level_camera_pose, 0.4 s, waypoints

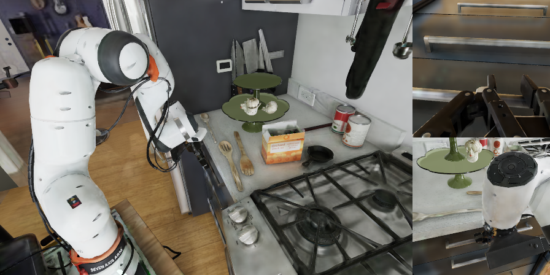R -78 676 768, 30 95 0, -28 9 96, 36. Camera 584, -6 56 83, 99 11 0
R480669442530595500472509596036

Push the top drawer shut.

R481670443530595500472509595035
